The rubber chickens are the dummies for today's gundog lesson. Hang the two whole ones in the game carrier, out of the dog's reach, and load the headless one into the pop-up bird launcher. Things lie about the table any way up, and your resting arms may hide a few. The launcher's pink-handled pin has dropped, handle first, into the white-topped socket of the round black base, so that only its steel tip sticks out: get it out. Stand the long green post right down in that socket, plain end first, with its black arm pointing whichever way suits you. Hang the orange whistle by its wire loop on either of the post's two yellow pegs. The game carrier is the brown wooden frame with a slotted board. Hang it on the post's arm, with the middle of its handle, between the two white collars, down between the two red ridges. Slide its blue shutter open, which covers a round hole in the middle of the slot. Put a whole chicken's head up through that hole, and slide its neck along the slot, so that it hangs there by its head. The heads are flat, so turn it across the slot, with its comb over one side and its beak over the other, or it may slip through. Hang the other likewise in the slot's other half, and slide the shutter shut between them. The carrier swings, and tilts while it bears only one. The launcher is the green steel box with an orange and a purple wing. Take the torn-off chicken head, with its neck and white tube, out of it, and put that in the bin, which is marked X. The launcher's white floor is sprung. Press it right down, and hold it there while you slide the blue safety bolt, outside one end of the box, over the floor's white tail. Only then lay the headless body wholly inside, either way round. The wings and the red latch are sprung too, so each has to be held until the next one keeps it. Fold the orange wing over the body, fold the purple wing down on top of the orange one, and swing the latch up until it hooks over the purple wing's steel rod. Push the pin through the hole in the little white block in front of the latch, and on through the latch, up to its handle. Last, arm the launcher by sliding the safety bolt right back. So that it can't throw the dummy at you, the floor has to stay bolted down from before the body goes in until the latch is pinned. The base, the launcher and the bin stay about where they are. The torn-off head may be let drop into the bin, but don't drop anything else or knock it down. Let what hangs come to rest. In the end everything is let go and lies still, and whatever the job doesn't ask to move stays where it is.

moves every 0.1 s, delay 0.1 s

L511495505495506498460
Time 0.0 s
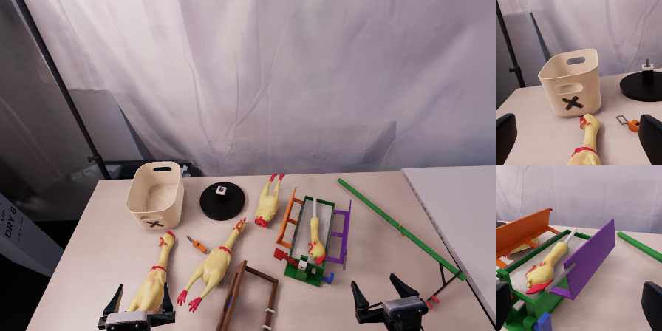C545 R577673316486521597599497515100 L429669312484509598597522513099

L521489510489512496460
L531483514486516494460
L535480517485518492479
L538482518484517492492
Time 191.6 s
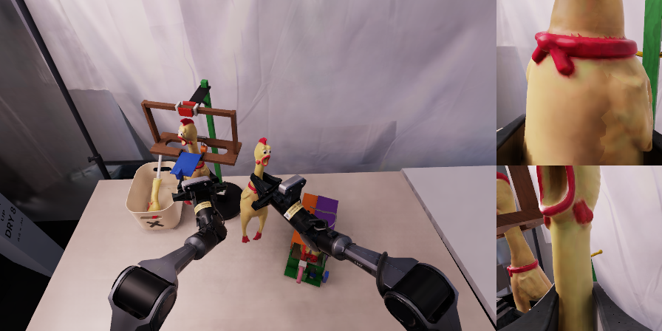C545 R502636376436481574570524567020 L453651393466494594594508534074

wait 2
L497502501499499501490
L495502501
L493503501499499502490
L493503502
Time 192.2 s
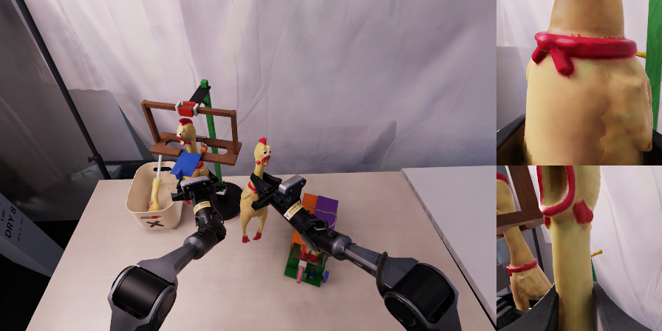C545 R502636376436481574570524567020 L451651393465493594593508535074

L492503502
L491503503
L491503503
L492503502
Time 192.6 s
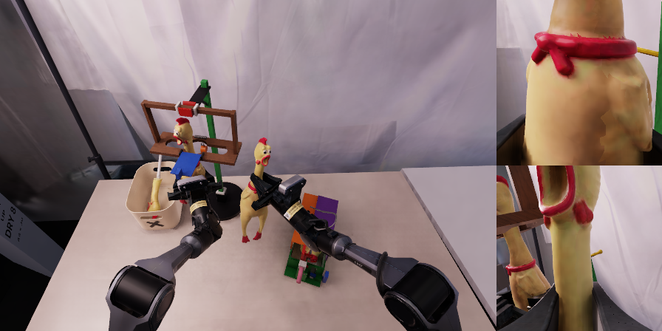C545 R502636376436481574570524567020 L448651394465493593593510536074

L494502501
L494502502499500501490
L493502502
L494503502
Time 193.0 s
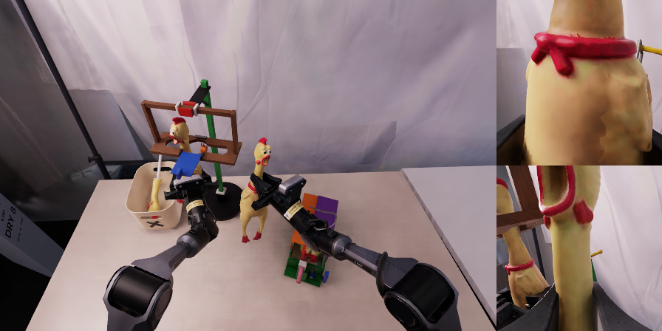C545 R502636376436481574570524567020 L446651395465493593593510536074

L497503501
L499503500
L500503500
L501503500
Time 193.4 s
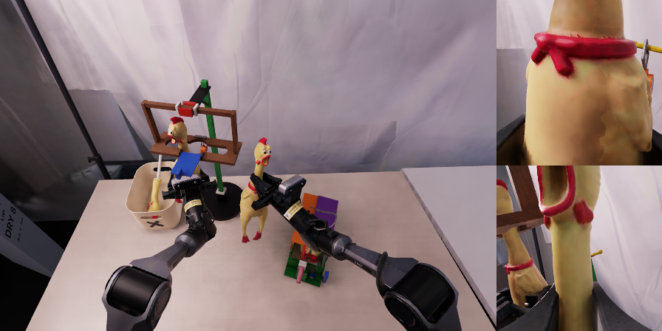C545 R502636376436481574570524567020 L445651395465493593593511536074

L500502500
hold
hold
hold
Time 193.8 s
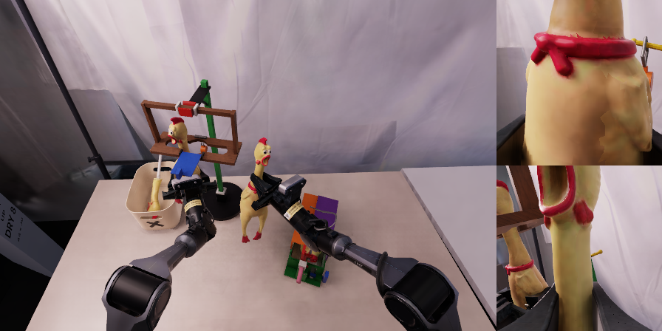C545 R502636376436481574570524567020 L445651395465494593593511535074

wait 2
L497500500499497498490
L494501500499495496490
L492501500498493495490
L492500501498492495490
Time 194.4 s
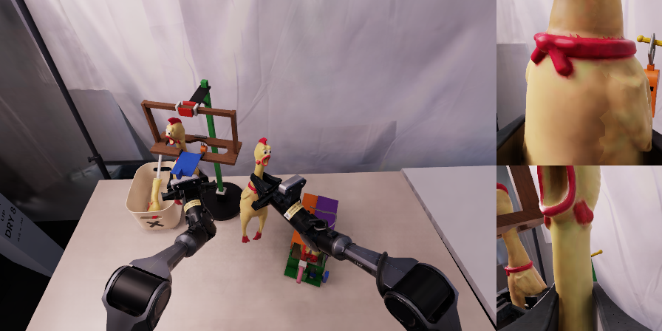C545 R502636376436481574570524567020 L443652395461496592592508539074

L492500501498492495490
L494502501498493495490
L496506501498494495490
L498508502498495496490
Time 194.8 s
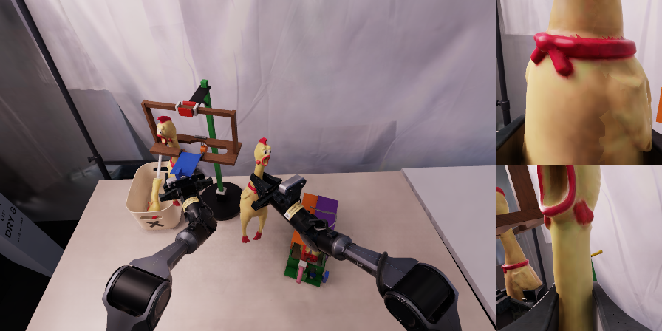C545 R502636376436481574570524567020 L439652394454500589589504546074

L500510502498497498490
L502510502
L502510502
L502511502
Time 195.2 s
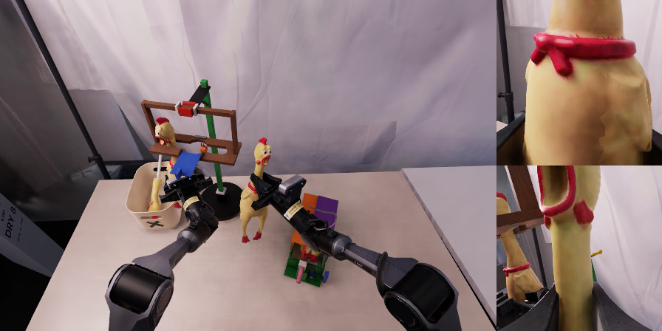C545 R502636376436481574570524567020 L439654395452502588588503548074

L502509501
L505508500
L508508500
L509509499
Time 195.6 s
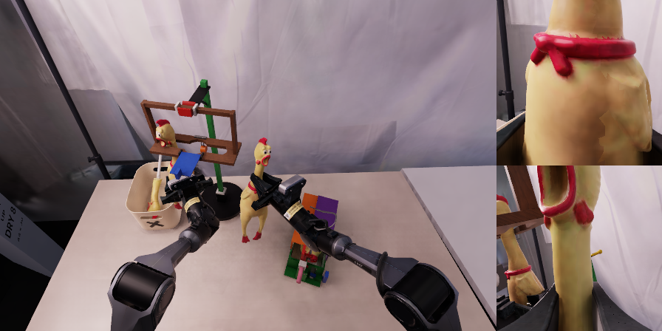C545 R502636376436481574570524567020 L440656395452502588588503548074

L510509499
L507507499
L504506499
L502505500
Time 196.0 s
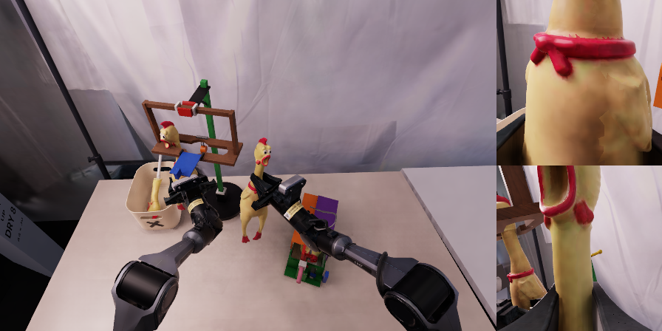C545 R502636376436481574570524567020 L442657394452502588588503548074

L502505500
L502505500
L502504500
L501503500
L501503500
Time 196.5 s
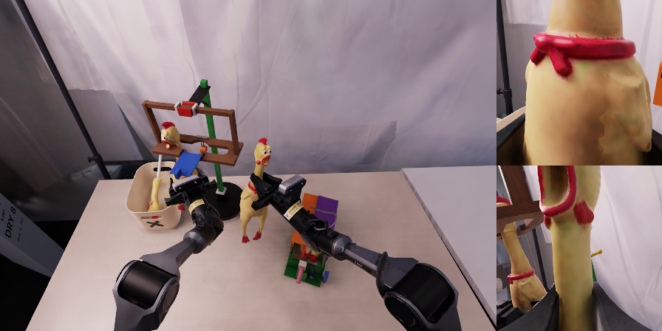C545 R502636376436481574570524567020 L442657394452502587587503548074

hold
hold
hold
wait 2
L500500500500500499526
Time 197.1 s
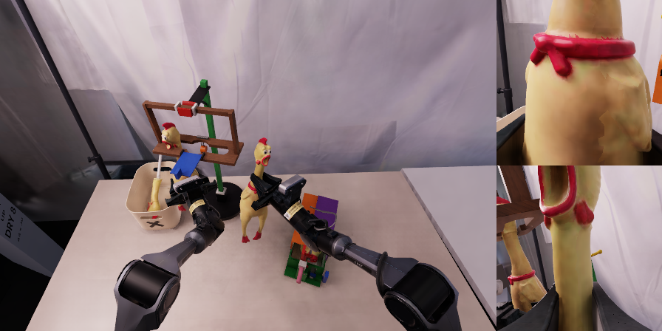C545 R502636376436481574570524567020 L442658394451502587587504549074

L500500500500500499526
L500500500500500499520
hold
hold
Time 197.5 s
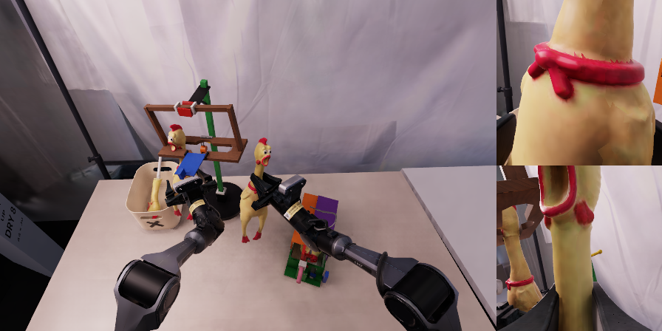C545 R502636376436481574570524567020 L442658394451502587587503549098

hold
hold
hold
hold
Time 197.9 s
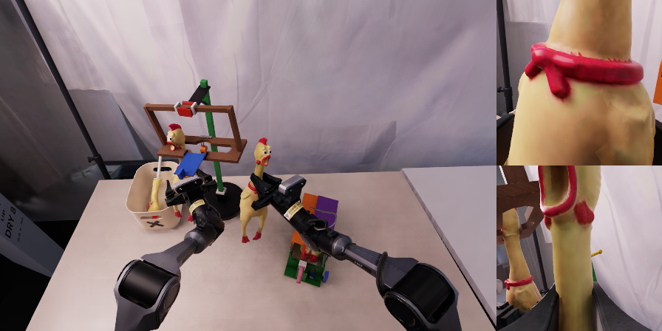C545 R502636376436481574570524567020 L442658394451502587587503549098

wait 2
L505500490
L510500480
L514500472
L513500468
L511497467501500496460
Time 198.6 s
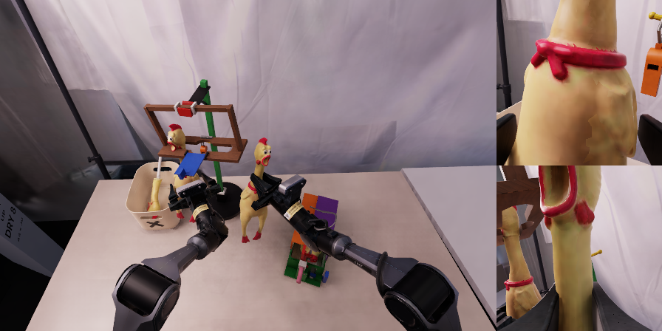C545 R502636376436481574570524567020 L447658389452503588588503548098

L509495465502501492460
L504491468503503486460
L500489470504504482474
L498488472505505478478
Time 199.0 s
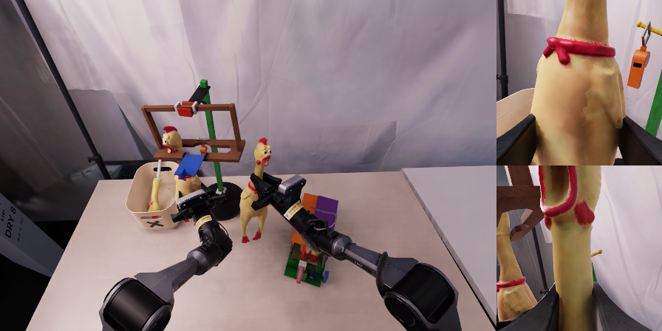C545 R502636376436481574570524567020 L451655378456506590589491544063

L498489473505505476478
R498513506494504501490 L496491472504505475478
R497526514487508502490 L494492472504504474490
R491536519482510501490 L490494472505502472490
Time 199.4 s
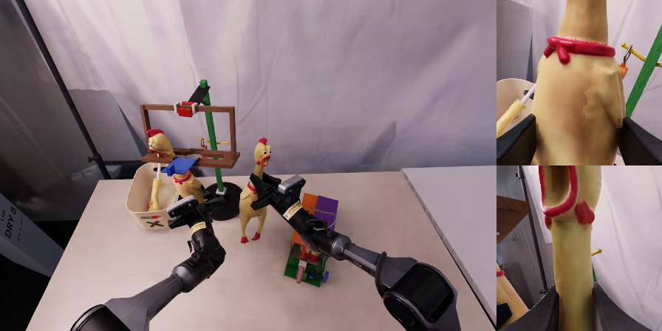C545 R501638377438483577572528564020 L454648370469508595590472532063

R486542521480510499490 L487495472505500471490
R488533516484508498490 L484500478503497475490
R481526511488505495490 L483501480503496475490
R472521509490502493490 L481500481503495474490
